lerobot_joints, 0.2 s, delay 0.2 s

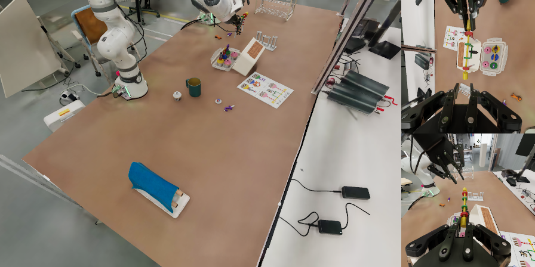R joints 17 -2 21 -128 72 140 -100, 432 -55 312, 3 78 -62, 100 -6 -3, 17. L joints -25 -8 -28 -121 19 126 24, 413 116 352, 39 1 -92, -92 -9 -39, 33. Camera 861 -1148 858, -32 50 -81, 86 50 -3
{"right_j1.pos": 16.8, "right_j2.pos": -1.8, "right_j3.pos": 20.5, "right_j4.pos": -127.6, "right_j5.pos": 71.6, "right_j6.pos": 139.5, "right_j7.pos": -100.5, "right_grip.pos": 19, "left_j1.pos": -24.7, "left_j2.pos": -7.6, "left_j3.pos": -27.7, "left_j4.pos": -120.9, "left_j5.pos": 19.2, "left_j6.pos": 126.1, "left_j7.pos": 23.9, "left_grip.pos": 37}

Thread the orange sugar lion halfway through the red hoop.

{"right_j1.pos": 18.1, "right_j2.pos": -1.4, "right_j3.pos": 21.8, "right_j4.pos": -132.0, "right_j5.pos": 80.0, "right_j6.pos": 143.1, "right_j7.pos": -109.6, "right_grip.pos": 0, "left_j1.pos": -25.7, "left_j2.pos": -16.0, "left_j3.pos": -24.7, "left_j4.pos": -139.1, "left_j5.pos": 8.6, "left_j6.pos": 142.9, "left_j7.pos": 27.2, "left_grip.pos": 36}
